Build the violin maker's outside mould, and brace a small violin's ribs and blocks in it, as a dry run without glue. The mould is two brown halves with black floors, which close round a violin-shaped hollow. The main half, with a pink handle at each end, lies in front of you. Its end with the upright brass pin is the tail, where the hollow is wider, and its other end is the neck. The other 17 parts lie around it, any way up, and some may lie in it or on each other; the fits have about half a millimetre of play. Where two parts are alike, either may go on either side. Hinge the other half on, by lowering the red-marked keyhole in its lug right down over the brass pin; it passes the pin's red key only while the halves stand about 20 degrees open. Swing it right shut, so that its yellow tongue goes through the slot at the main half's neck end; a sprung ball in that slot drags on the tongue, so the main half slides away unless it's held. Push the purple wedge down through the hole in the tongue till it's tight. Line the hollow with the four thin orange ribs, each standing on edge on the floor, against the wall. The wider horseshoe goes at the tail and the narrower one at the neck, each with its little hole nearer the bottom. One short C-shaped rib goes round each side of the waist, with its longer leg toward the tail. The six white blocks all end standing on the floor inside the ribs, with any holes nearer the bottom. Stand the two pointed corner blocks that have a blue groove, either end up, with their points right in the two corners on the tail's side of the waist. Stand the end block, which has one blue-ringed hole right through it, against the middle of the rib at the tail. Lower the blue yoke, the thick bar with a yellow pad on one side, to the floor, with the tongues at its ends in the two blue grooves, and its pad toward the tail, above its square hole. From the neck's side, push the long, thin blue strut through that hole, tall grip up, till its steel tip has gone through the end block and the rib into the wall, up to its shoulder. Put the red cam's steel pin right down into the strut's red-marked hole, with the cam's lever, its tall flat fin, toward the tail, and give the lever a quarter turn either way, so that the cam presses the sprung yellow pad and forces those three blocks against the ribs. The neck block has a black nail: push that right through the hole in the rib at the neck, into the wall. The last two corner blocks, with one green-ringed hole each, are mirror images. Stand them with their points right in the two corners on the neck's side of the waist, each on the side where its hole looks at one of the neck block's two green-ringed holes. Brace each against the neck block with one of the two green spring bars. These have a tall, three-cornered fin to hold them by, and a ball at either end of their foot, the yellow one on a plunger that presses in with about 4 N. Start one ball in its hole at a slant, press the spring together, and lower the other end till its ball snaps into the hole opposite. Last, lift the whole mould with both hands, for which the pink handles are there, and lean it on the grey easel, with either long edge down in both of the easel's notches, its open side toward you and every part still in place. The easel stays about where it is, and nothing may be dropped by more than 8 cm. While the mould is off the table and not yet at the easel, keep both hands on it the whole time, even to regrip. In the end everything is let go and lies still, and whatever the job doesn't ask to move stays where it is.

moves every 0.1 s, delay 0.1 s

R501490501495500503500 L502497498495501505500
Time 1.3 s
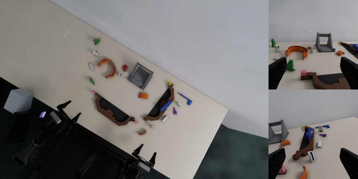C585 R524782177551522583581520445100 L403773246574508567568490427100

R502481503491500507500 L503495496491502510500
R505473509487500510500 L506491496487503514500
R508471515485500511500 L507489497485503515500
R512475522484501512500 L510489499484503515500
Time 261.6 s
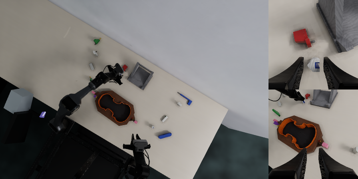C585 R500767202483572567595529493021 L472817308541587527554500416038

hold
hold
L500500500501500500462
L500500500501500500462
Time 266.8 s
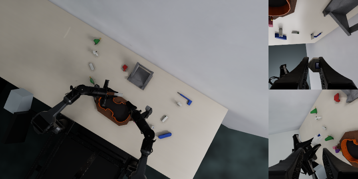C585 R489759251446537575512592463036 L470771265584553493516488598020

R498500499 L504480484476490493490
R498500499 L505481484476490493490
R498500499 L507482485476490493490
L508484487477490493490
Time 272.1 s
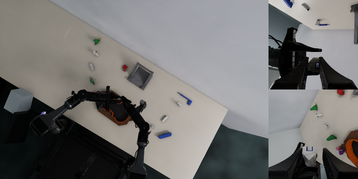C585 R481764259443536574509592463036 L477764256592538491493538592020

R503499504
R503499504
R503499504501501498464
R502500503501501499464
R501501502501501499478
R501502501500500499481
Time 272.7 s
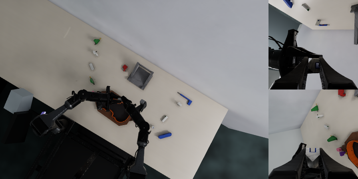C585 R481764260444535575510593464020 L477764256592538491493538592020

R501502501500500499481
R501502501500501499481
R501502501
R502502501
R501502500
R501502500
R501502500
R501502500
R501502500
R501502500
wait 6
L500500500500500500515
L500500500500500500515
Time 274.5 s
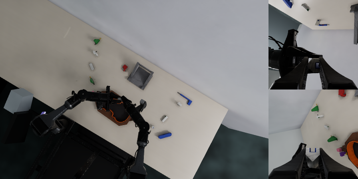C585 R481764260444535575510593464020 L477764256592538491493537593021

L500500500500500500513
R499498499
R498497499
R498497499
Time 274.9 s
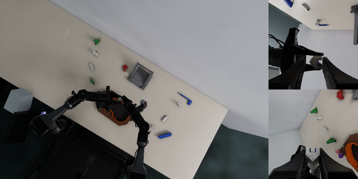C585 R482765260446536576510593464020 L477764256592538491493539592034

R498497499
R498497499 L496499501
R498497499 L492497501
R498498499 L487495500
R498498499 L482494500
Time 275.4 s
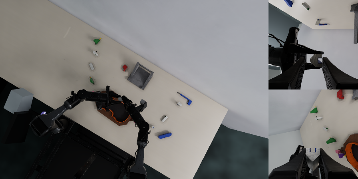C585 R482765260446536576510593464020 L477762257592537491493538592034

R499498500 L477496500
R499498500 L474496500
R507496495499501501490 L476496499504502501500
R515493490499502502490 L480496498509504501500
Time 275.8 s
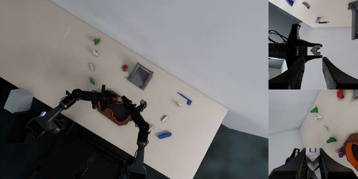C585 R481765260445536575510593463020 L470759257593537492494537593034

R528496487496506504490 L488499496515506501500
R539500486493511506490 L495501495519508501500
R532502489493510505490 L498503495515507501500
R533507490492512506490 L500504496516507501500
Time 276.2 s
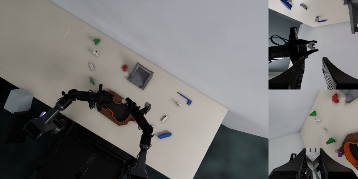C585 R489764257449537577504591459020 L467757257593537492499523597034

R535511490490514507490 L502502495518507501500
R529509492492512506490 L502502496515506501500
R530514490491514506490 L503501497517506500500
R532518487489515506490 L505500499520506500500
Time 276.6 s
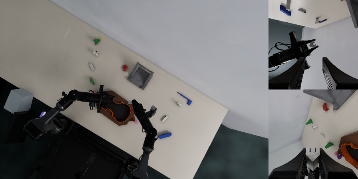C585 R498767254456542579492586450020 L467758255592538490507509599034

R526514489492512505490 L504499500517504500500
R520519483491511503490 L505499501516504500500
R514523476490510502490 L505499501516504500500
R512525474489510502490 L505499501517505500500
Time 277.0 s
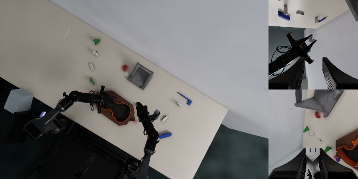C585 R504773249463548579482580443020 L469757255592539491513493599034

R505524470489507501490 L506500501517505500500
R498523467490504500490 L506501501517504500500
R492522464491502499490 L506502501517504500500
R494516474493502499490 L505503502513503500500
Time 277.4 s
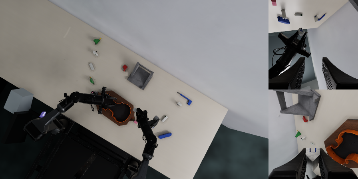C585 R504781239466557575477572434020 L470756253592539490520478595034

R496501473496500502490 L506502502515504500500
R496487470498499506490 L508501501518505500500
R496484473499499506490 L508502501516504500500
R500476486502499508490 L507504501516504501500
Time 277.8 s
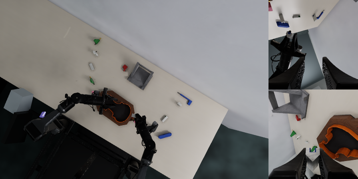C585 R502781230464559572476569431020 L472756252592539491524463590034

R506468498504500509490 L508505502515503501500
R511459506507501510490 L508505502516504501500
R510466506506501508490 L507505503513503501500
R505469515507500508490 L507505503513503501500
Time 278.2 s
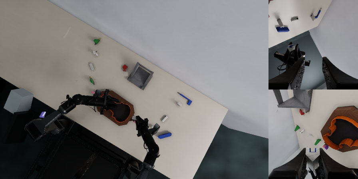C585 R503772228459553574471569434020 L474755251592539492528451582034

R502470523507500509490 L508504502514503501500
R501466531508499510490 L509504501516504500500
R500476523505499508490 L507504502513503500500
R493488524503499507490 L508505502513503501500
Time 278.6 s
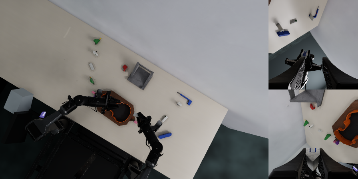C585 R505763235455544577466572439020 L476755250592539492532440574034

R487498525502498506490 L510505502512502501500
R485501526502499505490 L510505502512502500500
R489501525502500504490 L509505502511502500500
R494500520502501502490 L507505503509502501500
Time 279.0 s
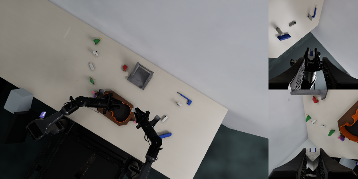C585 R500762242450541576464571439020 L478756249592539492534433565034

R496501516 L506504504505500501500
R496502513 L504503504503499501500
R496502512501501501490 L503504504503499501500
R496502511 L502504505503499501500
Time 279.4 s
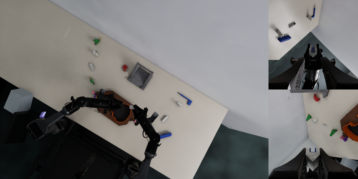C585 R498763246449540576464571439020 L479756249592539492535430562034

R497502510 L502504505503499501500
R497502510500500501490 L502504505503499501500
R497501509 L502505505
R499500507 L502505505
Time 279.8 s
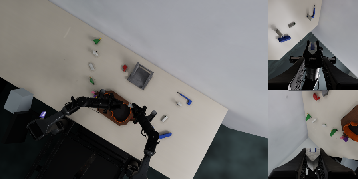C585 R496764248448540576464570439020 L479756249592539492535430562034

R500500505 L502505505
R502499504 L502505505
R502499504 L502504505
R502499504 L501503504
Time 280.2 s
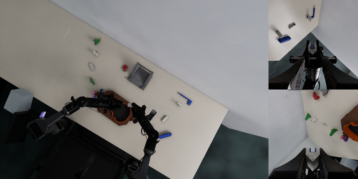C585 R495765249448540576464570438020 L479756250592540493535429561034

R502499504 L501502502
R502499504
R502499504
R502499503
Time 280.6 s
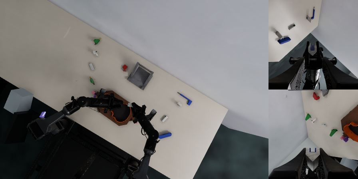C585 R496765249448540576464570439020 L479756250592540494535429561034

R501499502
hold
hold
hold
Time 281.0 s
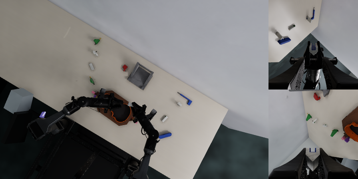C585 R496765250449539576464570439020 L480757250591540494535429561034

hold
L506504500
L513508500
L517509499
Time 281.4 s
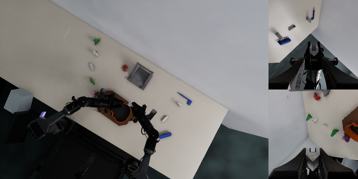C585 R496765250449539576463570439020 L481758250591541494536428560034

L517507499
L512503500
L510502500
L510501500
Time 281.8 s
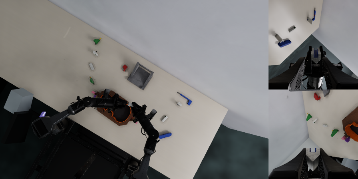C585 R496765250449539576463570439020 L485761250591541494536428559034

L509501500
L509501500
L508501500
L507501500
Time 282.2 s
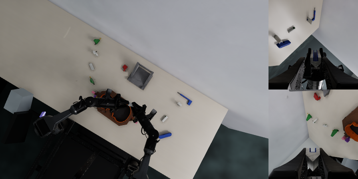C585 R496765250449539576463570439020 L488762250591541494536428559034

L507501500
L507500500
L505499499
L502499499
